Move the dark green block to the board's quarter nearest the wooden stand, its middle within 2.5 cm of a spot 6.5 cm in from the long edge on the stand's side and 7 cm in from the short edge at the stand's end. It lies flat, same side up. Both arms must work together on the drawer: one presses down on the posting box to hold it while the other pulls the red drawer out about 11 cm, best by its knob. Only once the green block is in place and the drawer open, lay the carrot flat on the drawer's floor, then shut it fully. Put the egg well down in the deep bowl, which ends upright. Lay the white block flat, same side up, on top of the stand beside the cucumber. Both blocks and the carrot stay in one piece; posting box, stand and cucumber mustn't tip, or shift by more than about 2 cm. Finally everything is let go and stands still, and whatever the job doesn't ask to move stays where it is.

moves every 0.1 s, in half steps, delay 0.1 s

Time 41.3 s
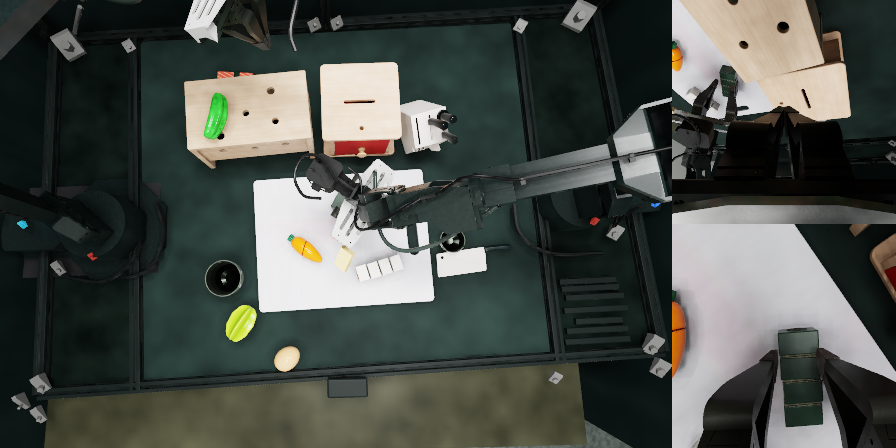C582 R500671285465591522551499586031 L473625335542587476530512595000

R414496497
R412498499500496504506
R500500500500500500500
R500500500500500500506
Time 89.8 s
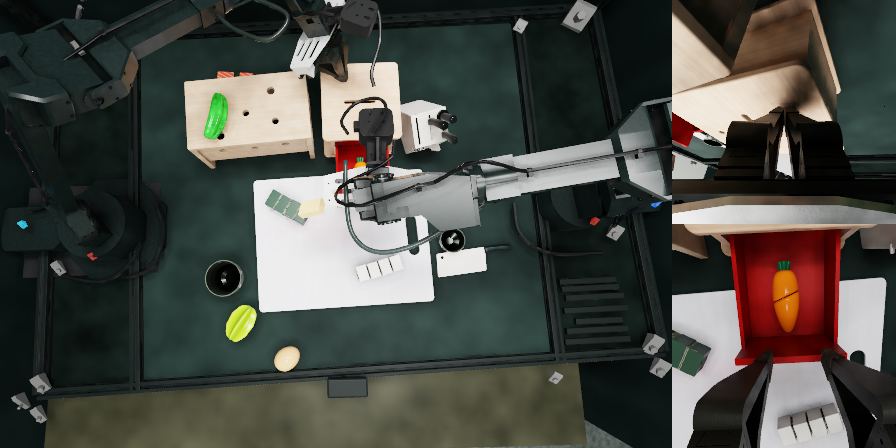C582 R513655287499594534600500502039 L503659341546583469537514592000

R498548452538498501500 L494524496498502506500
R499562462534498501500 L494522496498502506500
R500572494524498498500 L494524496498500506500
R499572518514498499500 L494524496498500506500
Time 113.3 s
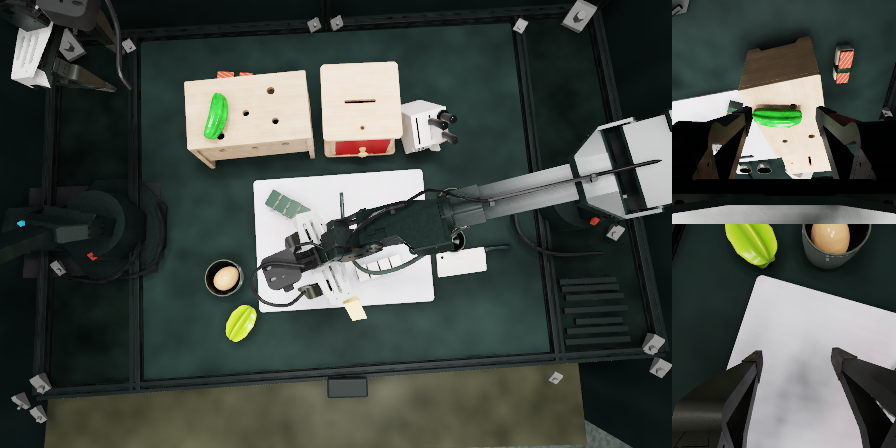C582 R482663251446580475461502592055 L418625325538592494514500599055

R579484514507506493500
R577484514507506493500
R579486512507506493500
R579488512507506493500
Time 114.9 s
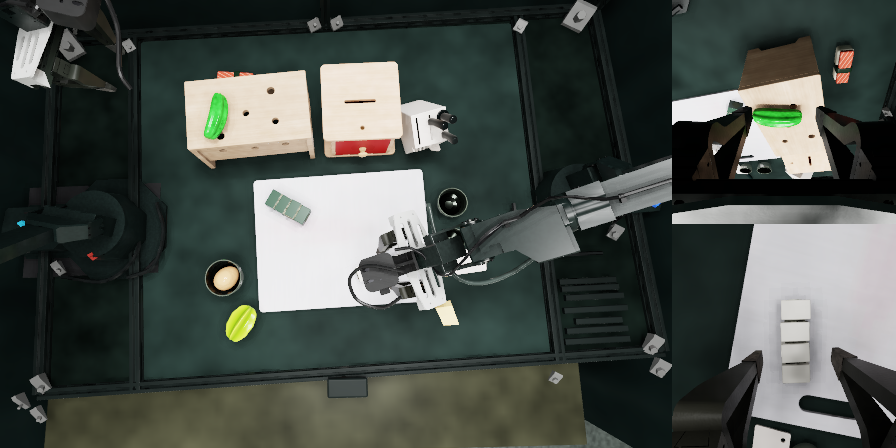C582 R520662253459590486470501595055 L418625325538592494514500599055

R498522504502502500500
R498522504
R495516508
R495510508
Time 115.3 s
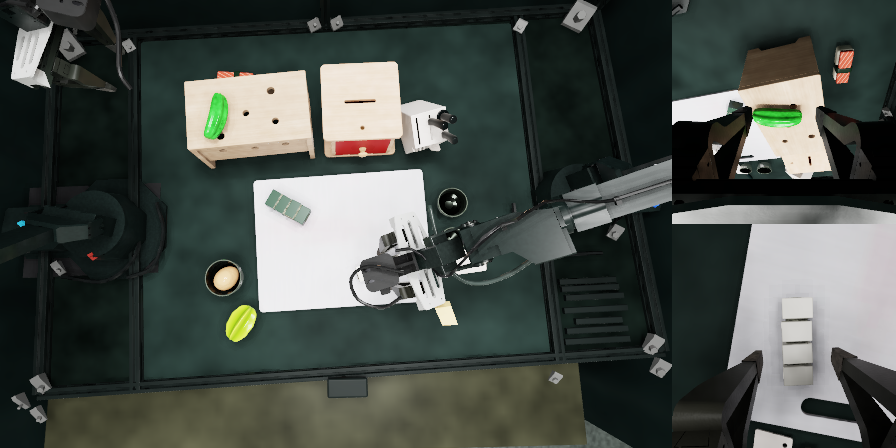C582 R521665253458590486471501596055 L418625325538592494514500599055

R493508507
R495508508
R493508507
R493506507
R495504508
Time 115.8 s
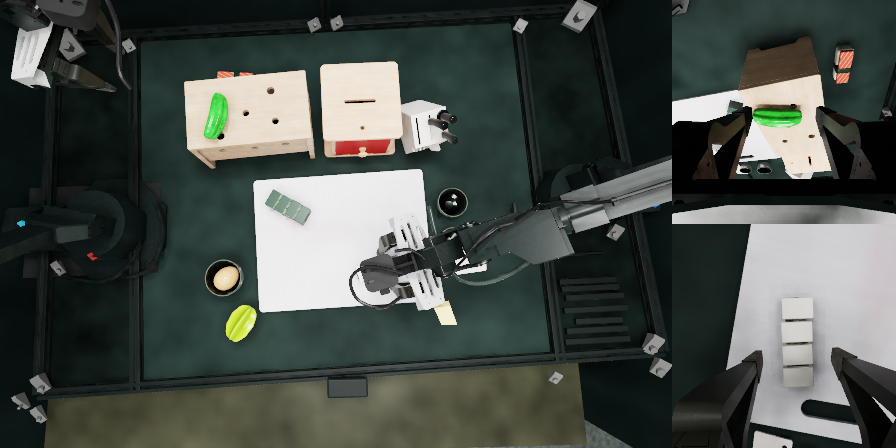C582 R520666253458590487471501596055 L418625325538592494514500599055

R496500506
R496500504
R496500504
R498498504
R498498504
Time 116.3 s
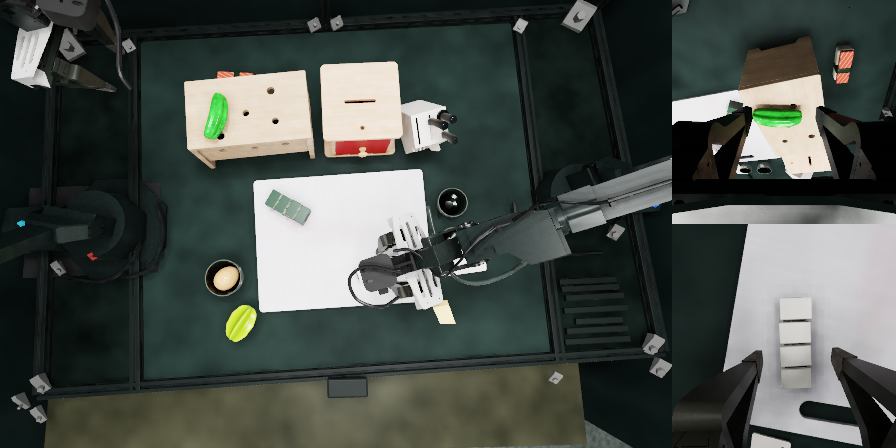C582 R520666253459590487471500596055 L418625325538592494514500599055

hold
hold
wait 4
R496514498
R490530495500502500500
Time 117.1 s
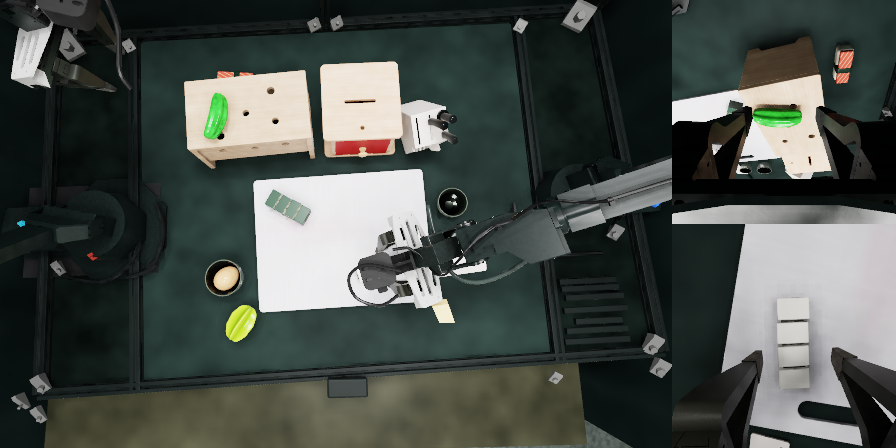C582 R520666254458590487471500596055 L418625325538592494514500599055

R490540495
R494542496
R500528496
R500524496
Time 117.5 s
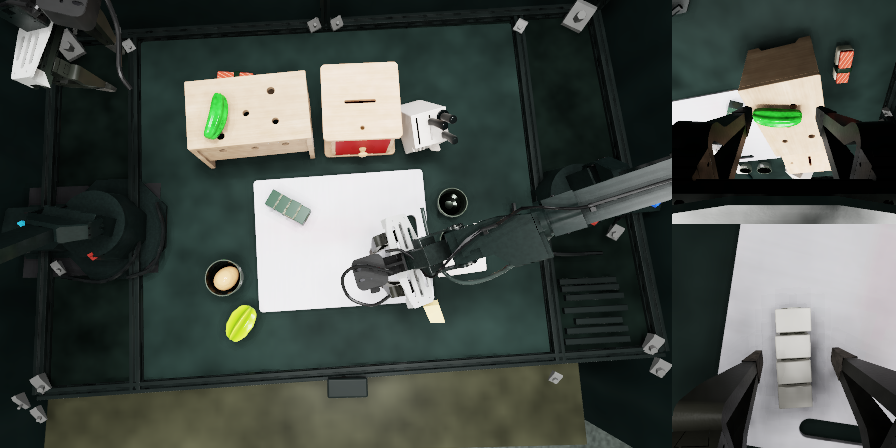C582 R518671253458590488472500596055 L418625325538592494514500599055

R502526496
R500526496
R504518496
R504518498
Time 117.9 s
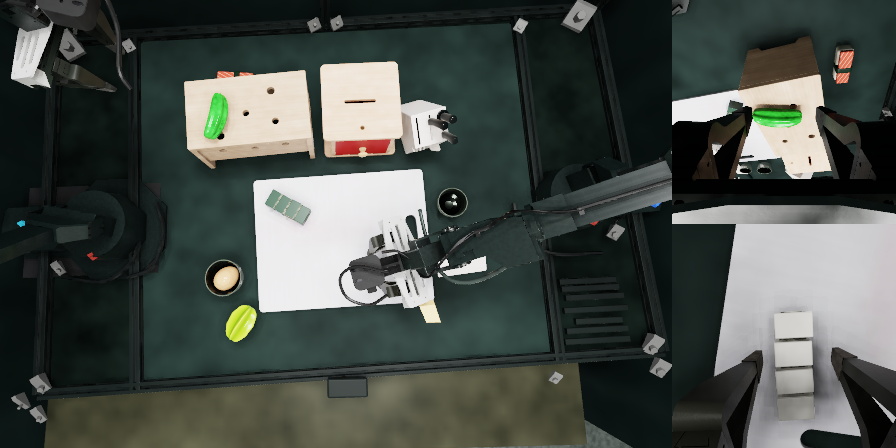C582 R517674253458590488472500596055 L418625325538592494514500599055

R504520498
R504524496
R502520496
R504516498
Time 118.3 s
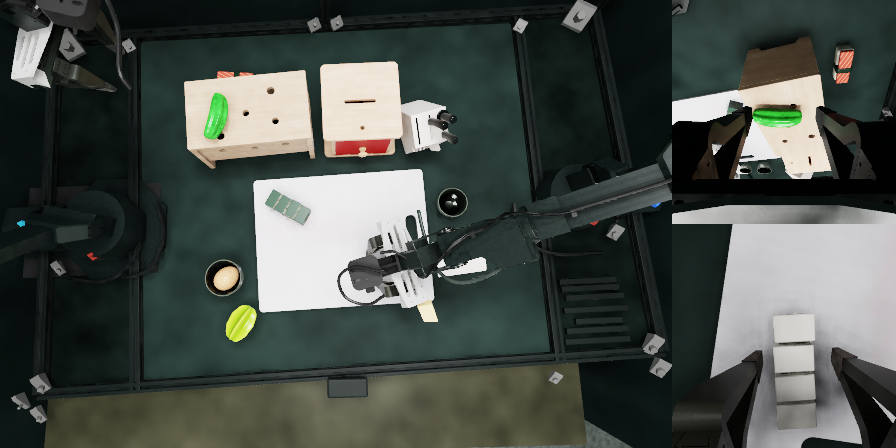C582 R516677253458590488472500596055 L418625325538592494514500599055

R506512498
R506508498
R506508496
R506506498
R506506496
R506504498
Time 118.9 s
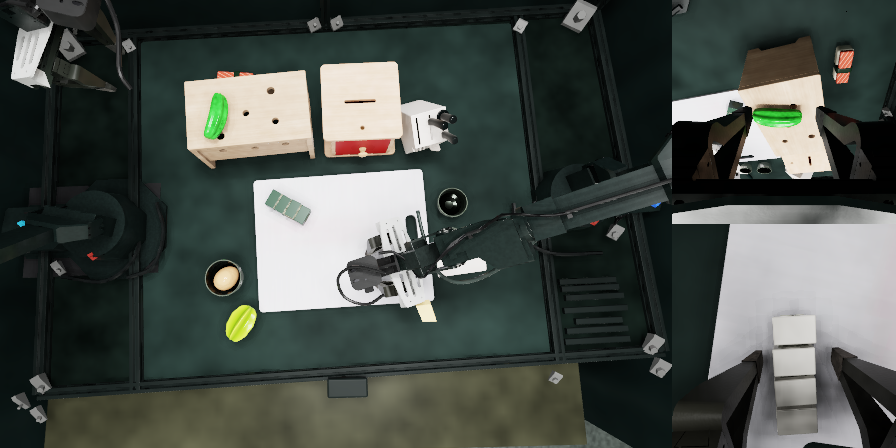C582 R516678253458590488472500596055 L418625325538592494514500599055

R504504498
R504502498
hold
hold
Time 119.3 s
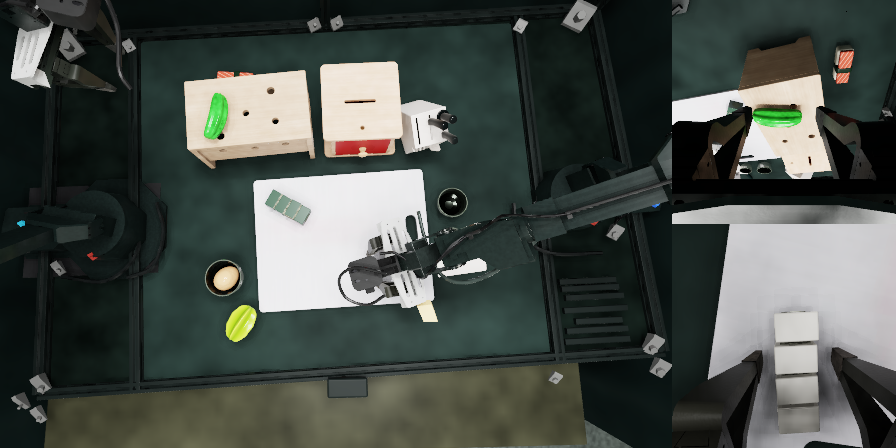C582 R517678253458590488472500596055 L418625325538592494514500599055

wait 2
R500500500500500500495
R500500498500500500495
R500500498500500500492
R500500500500500500492
R498500502500500500492
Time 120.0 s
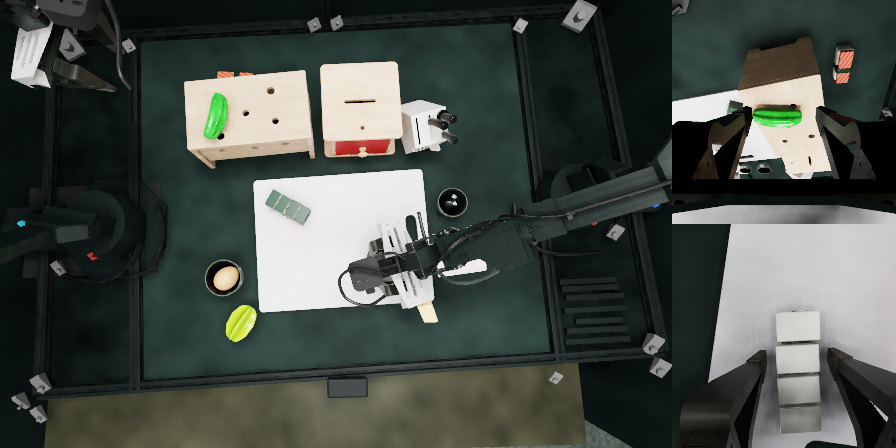C582 R517678253458590488472500596047 L418625325538592494514500599055

R500500502500500500492
R500500500500500500492
R500500500500500500492
R500500500500500500492
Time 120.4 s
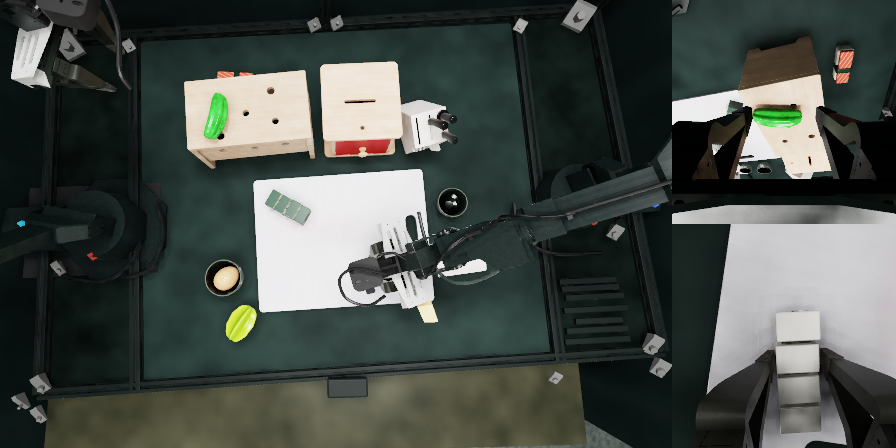C582 R517678253458590488472500596035 L418625325538592494514500599055

R500500502500500500492
R500500500500500500495
hold
hold
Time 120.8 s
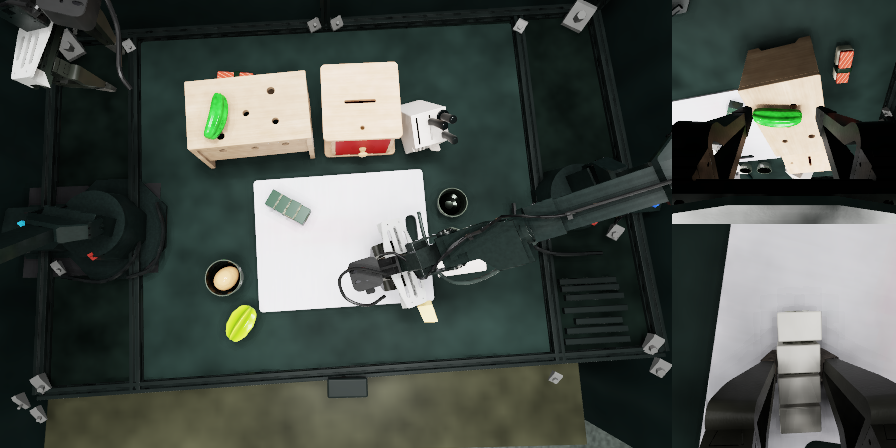C582 R517678253458590488472500596030 L418625325538592494514500599055

hold
R498474502500500500506
R498448502
R491424509500504500500
R479406516498506504500
R467412531498510506500
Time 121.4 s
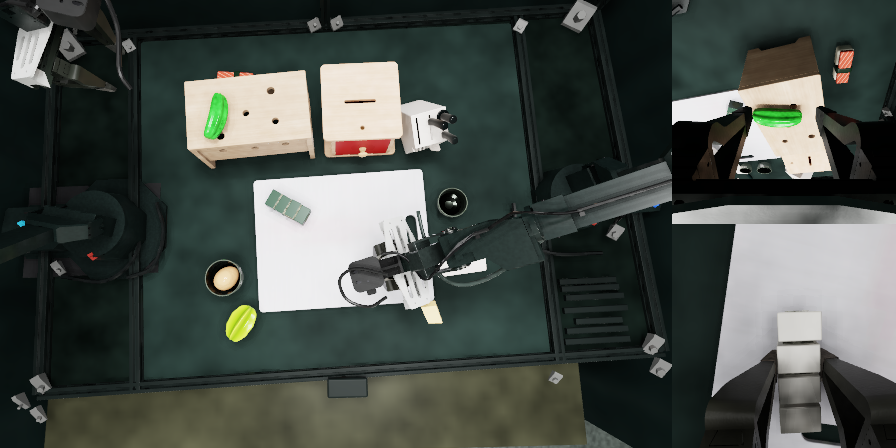C582 R518672253461591489472500596030 L418625325538592494514500599055

R460418545498514506500
R458422551498516506500
R458422553498516504500
R460422551500516504500
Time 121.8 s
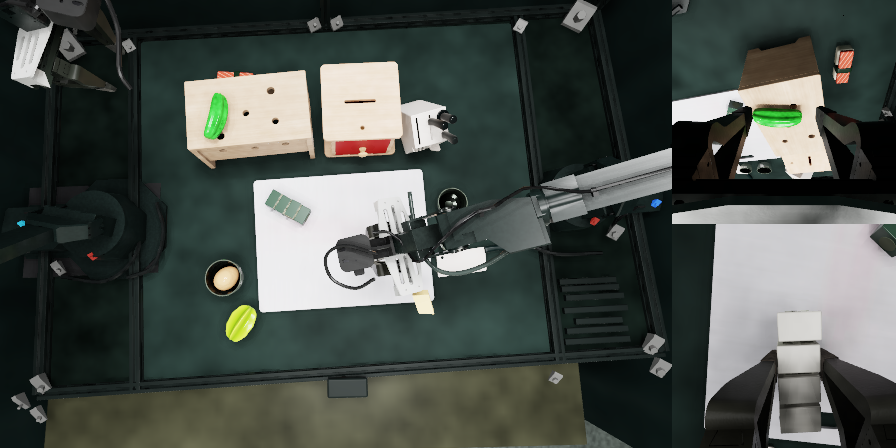C582 R512662261460591492480500598030 L418625325538592494514500599055

R457424555500516504500
R455432557500516506500
R455440561500518504500
R452452566500518502500
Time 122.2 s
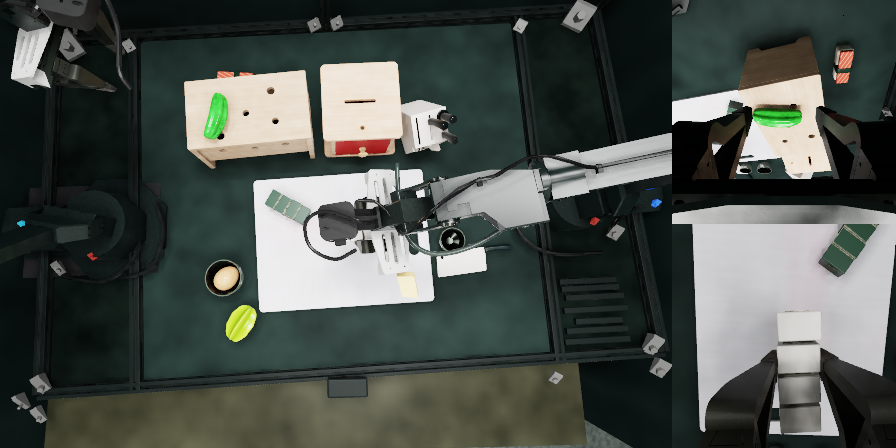C582 R506651269458591495488500599030 L418625325538592494514500599055

R450456566500518502500
R450464570500518504500
R448468570500518504500
R448474572500516504500
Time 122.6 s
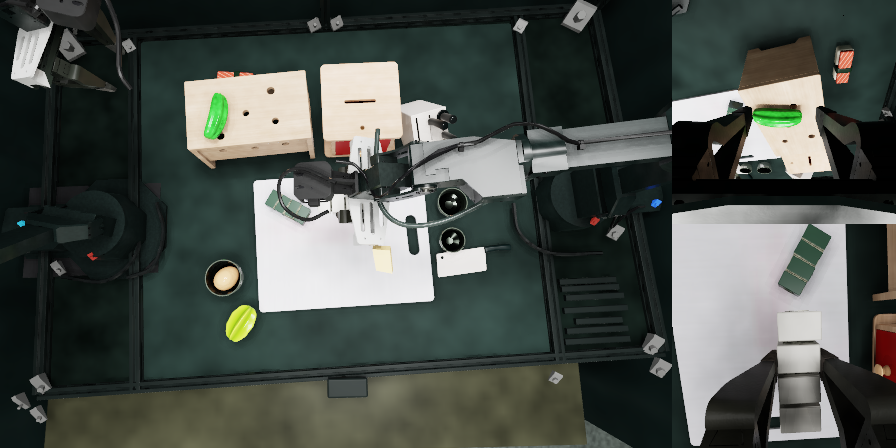C582 R499646280458591499498500600030 L418625325538592494514500599055

R448478572500516504500
R450486574500516502500
R448484574500516502500
R448484574500516504500
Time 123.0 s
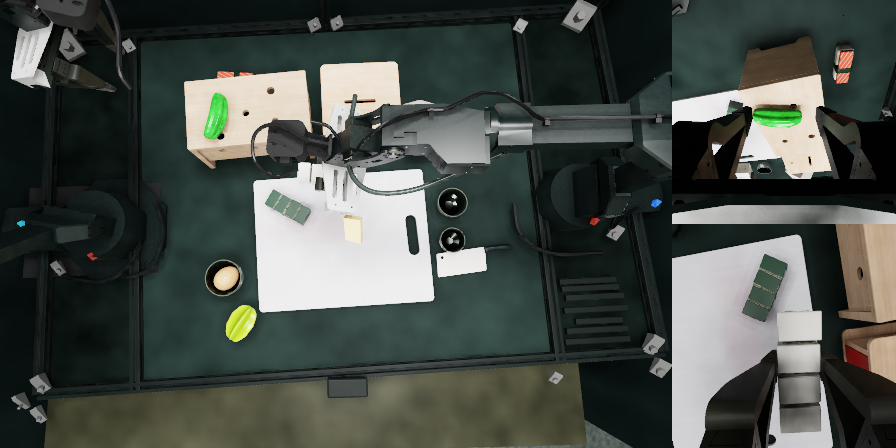C582 R490645292459591503508500600030 L418625325538592494514500599055

R450484574500516504500
R448482574502516504500
R450482572502516504500
R450480574502516504500
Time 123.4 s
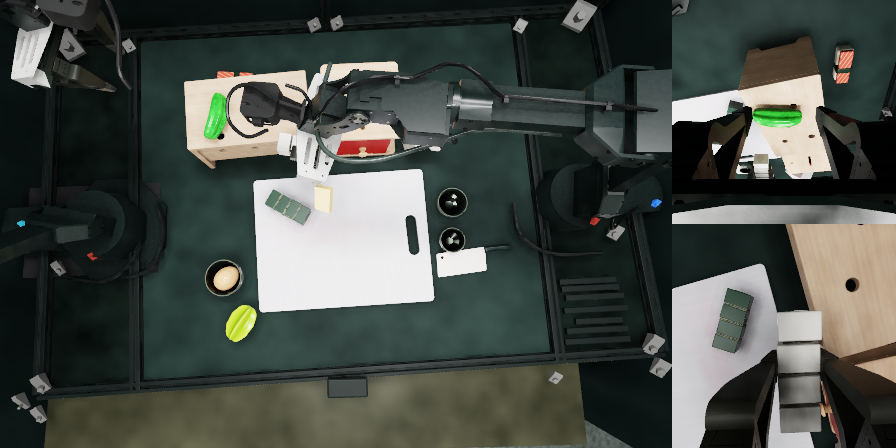C582 R482646305459591507517500599030 L418625325538592494514500599055

R452482574500516504500
R452480574500516504500
R456478567500516506500
R468476552502512506500
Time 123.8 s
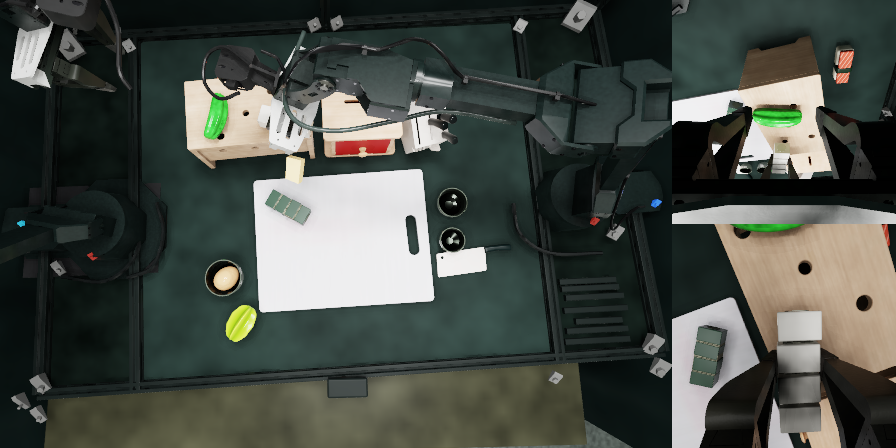C582 R474646316461591510525500597030 L418625325538592494514500599055

R475482540502508506500
R477488532502508504500
R481490531502508504500
R486484525502506504500
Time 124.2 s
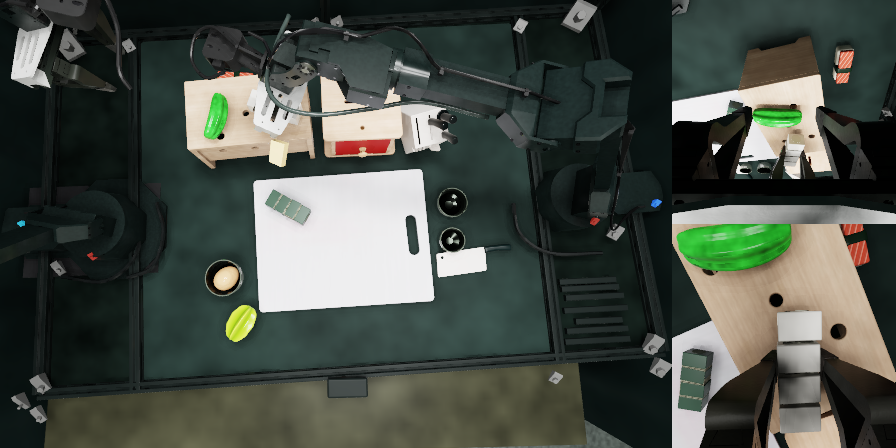C582 R470648323461591512530500596030 L418625325538592494514500599055

R493486517502504506500
R495488510502504506500
R498490506502502506500
R500496506
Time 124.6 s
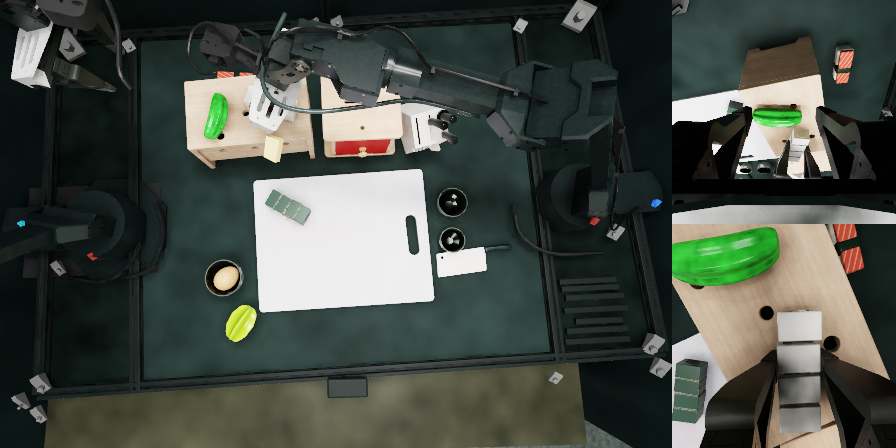C582 R468649325461591513531500595030 L418625325538592494514500599055

R500496506
R504498504
R504496504
R504496504
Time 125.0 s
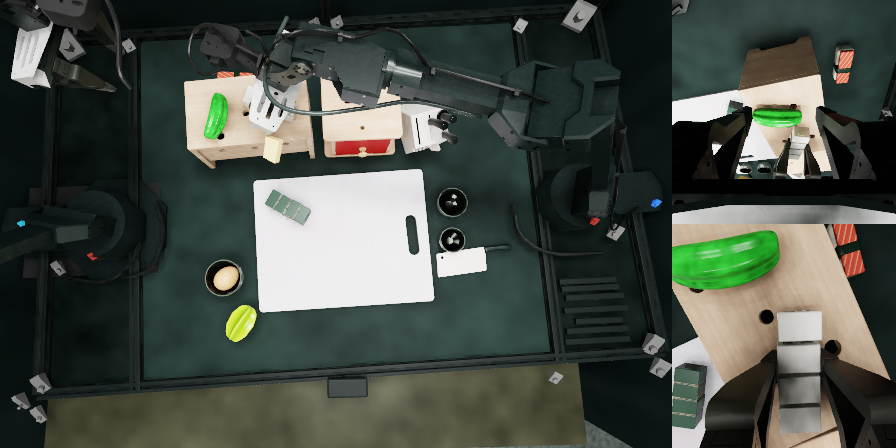C582 R467650325459590513531500595030 L418625325538592494514500599055

R506496504
R506498504
R504496504
R504496504
R506498504
R506496504
R506498504
R504496504
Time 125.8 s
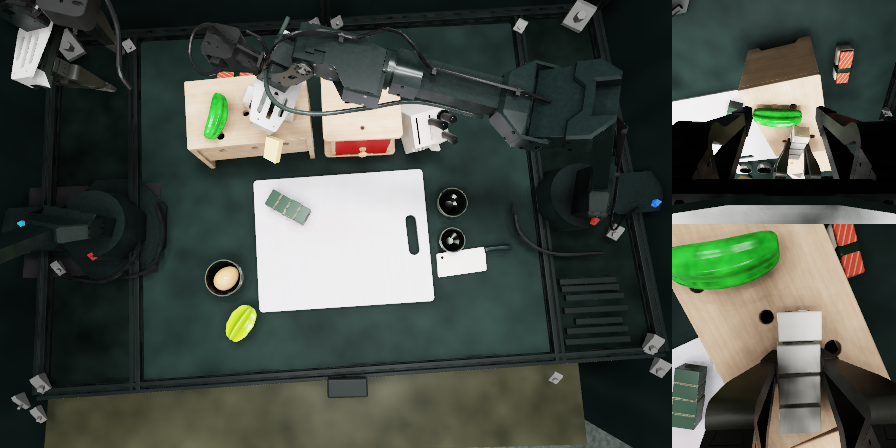C582 R467650325459590513531500595030 L418625325538592494514500599055

R504498504
R504498504
R502498502
hold
R500496504
R500496504
R500498504
hold
R500498504
R500498504
hold
R500498502500500500526
R500498502500500500526
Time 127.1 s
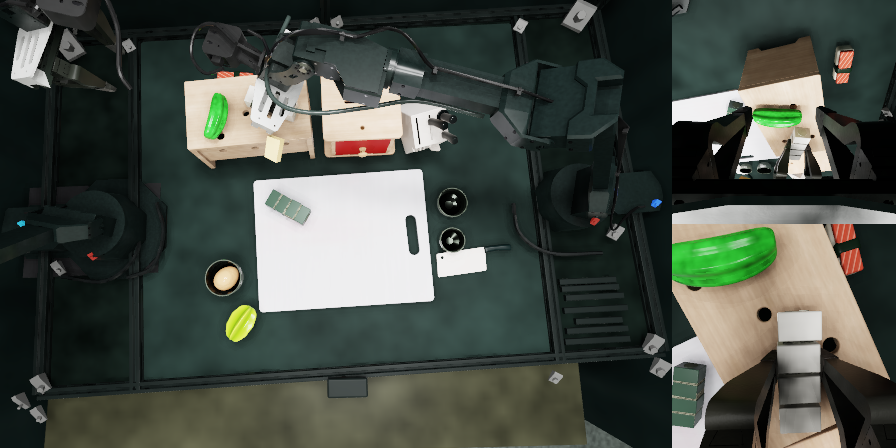C582 R468650325459590513532500595034 L418625325538592494514500599055

R496496498500500502517
R491494485
R491498483
R493498483
